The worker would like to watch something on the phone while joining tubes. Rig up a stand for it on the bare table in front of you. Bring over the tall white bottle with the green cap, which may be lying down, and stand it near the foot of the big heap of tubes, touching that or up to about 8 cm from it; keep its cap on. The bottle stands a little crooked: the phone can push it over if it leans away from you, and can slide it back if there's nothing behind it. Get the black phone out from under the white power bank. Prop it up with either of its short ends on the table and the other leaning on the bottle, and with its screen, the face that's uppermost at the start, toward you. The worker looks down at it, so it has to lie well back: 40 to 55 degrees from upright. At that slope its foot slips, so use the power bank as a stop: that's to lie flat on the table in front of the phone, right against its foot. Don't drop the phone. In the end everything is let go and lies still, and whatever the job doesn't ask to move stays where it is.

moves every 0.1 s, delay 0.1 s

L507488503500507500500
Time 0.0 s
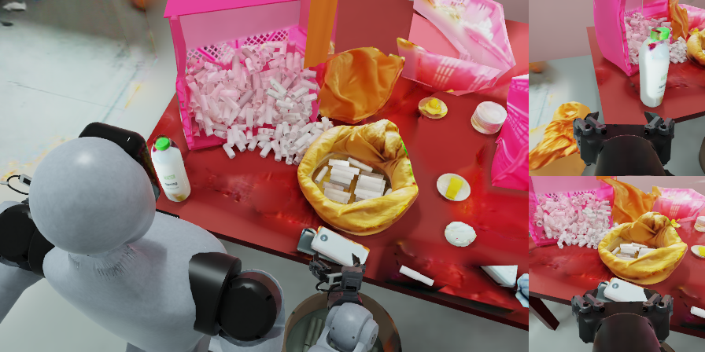C556 R549783382504557582600501494090e500742243 L391783431541559569585502447090e345733292

L514476506500514500500
L514469510501518500500
L514469510500518500500e454480543
L513469511500518501495e453474547
L514470509500519502495
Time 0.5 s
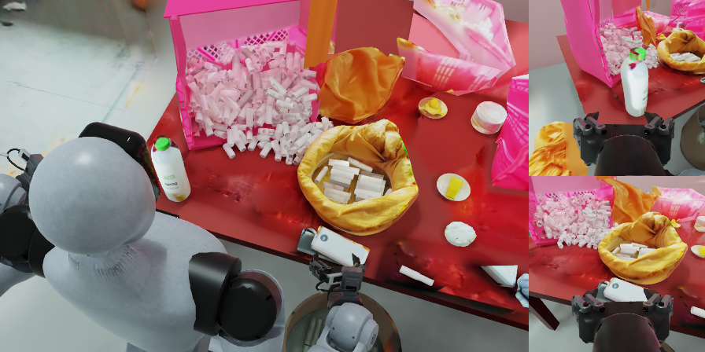C556 R549783382504557582600501494090e500742243 L400769434561559553565501424089e330728308

L513469510500518501495
L513468511500518500500
L514469512501518500500e474471553
L515470513501517500500e477467554
L516479512499518501500
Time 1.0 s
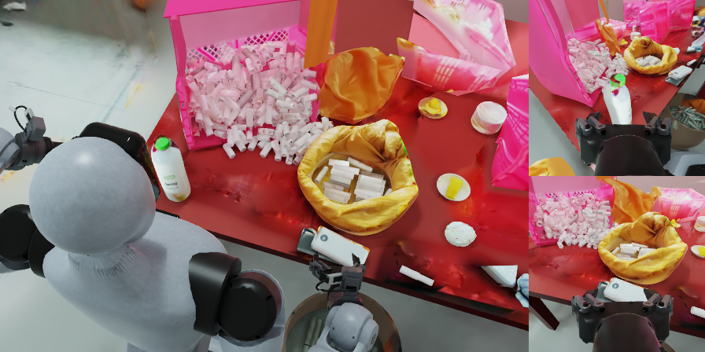C556 R549783382504557582600501494090e500742243 L409753438575559530536501407085e316716334

L517483514500518501500
L517490517500517504494
L518496517499517506494
L518501517500516505495
L515504516500513504500
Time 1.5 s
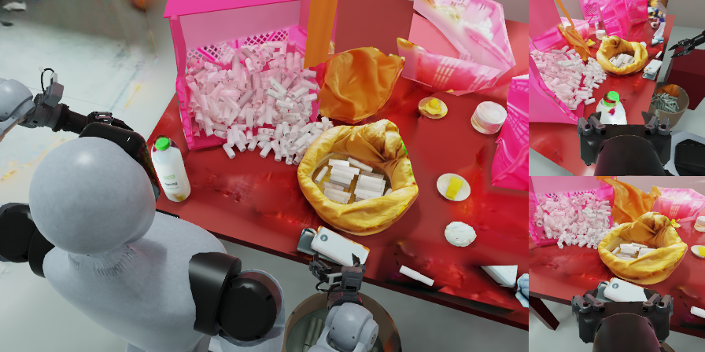C556 R549783382504557582600501494090e500742243 L419748445577564505505502400079e312702363

L512505512499510504500
L507503507499505503500
L505504505499504502500
L506504505499506502500
L506504506499506502500
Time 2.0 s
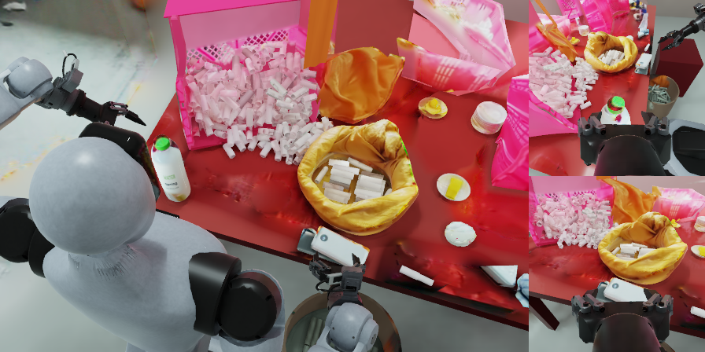C556 R549783382504557582600501494090e500742243 L423749450574568495492502400079e316693378

L504504505499504502500
L503504503499503502500
L504503503500503501500
L504502503500503501500
L504503503499504501500
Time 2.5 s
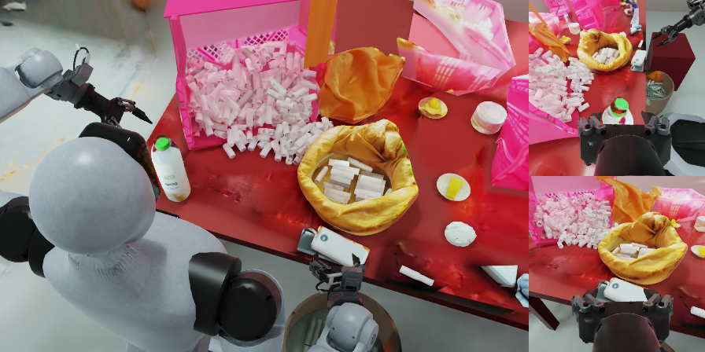C556 R549783382504557582600501494090e500742243 L426750452571570491485501401079e319689386

L503502502
L500503501
L499502499
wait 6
L506506499
L511512498
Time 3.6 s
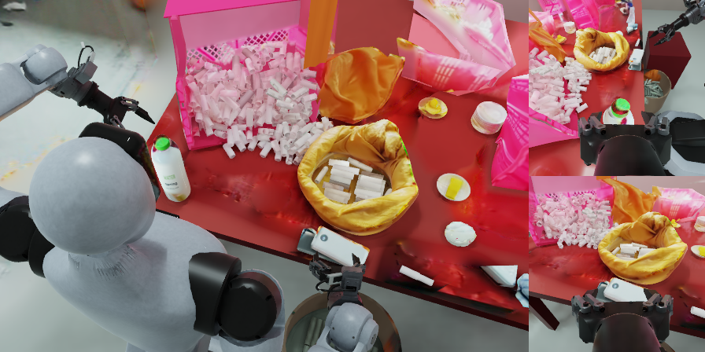C556 R549783382504557582600501494090e500742243 L427751453571570488483501401079e320687389

L512513496
L510510496
L509508497
L507507498
L506505498
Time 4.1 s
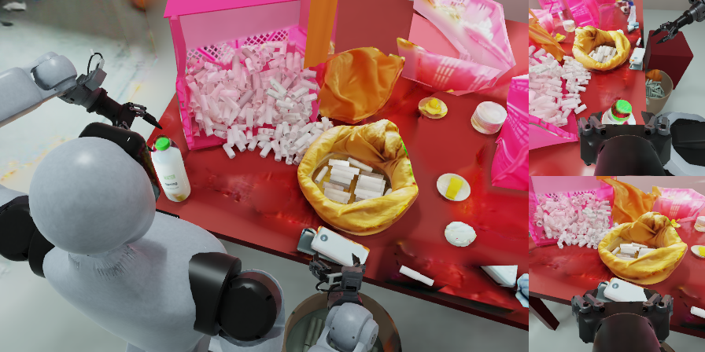C556 R549783382504557582600501494090e500742243 L431756452571570488483500401079e322687391

L505505498
L506505498
L506505498
L505504498
L503503498
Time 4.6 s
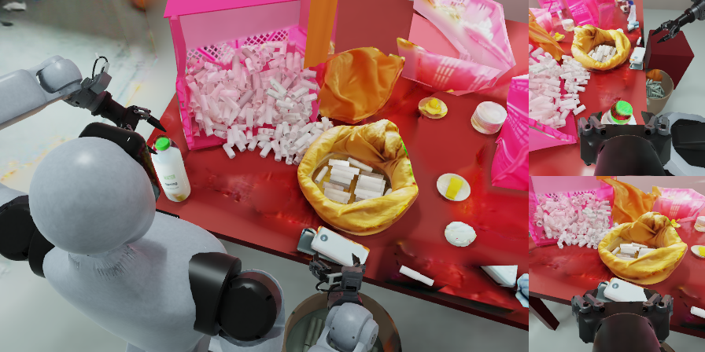C556 R549783382504557582600501494090e500742243 L433759451571570488483500401079e322686393

L502501499500500501460
L502500500500500501460
L502499500501500500460
L501499500501500500460
L501499500500500500460
